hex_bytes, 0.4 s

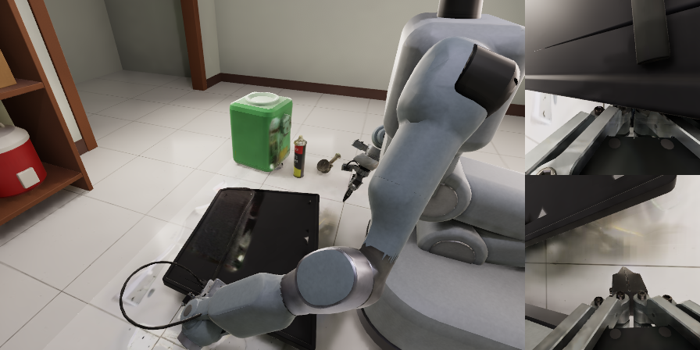R 336 732 906, -43 87 -22, 29 36 88, 0. L -217 834 518, -29 74 61, 78 55 -29, 0. Camera 852, 0 56 83, 100 0 0

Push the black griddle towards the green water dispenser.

800800800800800800FFF8F27828FB7DE81B8BEFFF
